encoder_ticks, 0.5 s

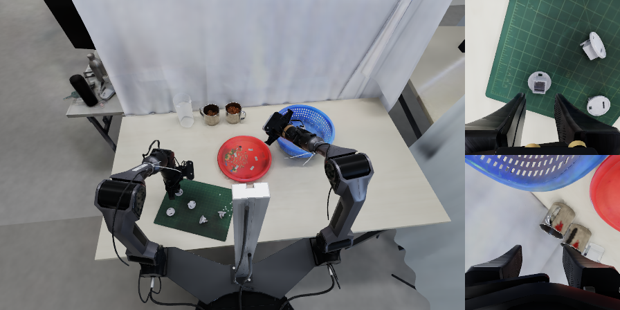R joints 9 106 -61 -52 -17 7, 493 -163 171, 78 36 -51, -61 61 -50, 49. L joints -12 99 -51 0 48 75, 271 240 63, -1 0 -100, -100 -5 1, 33. Camera -161 35 972, 53 -3 -85, -6 -100 0
2151,3259,1358,1461,1852,2131,49,1909,3170,1469,2051,2595,2902,33

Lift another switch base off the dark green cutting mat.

2151,3259,1358,1461,1852,2131,50,1910,3168,1479,2052,2587,2905,34
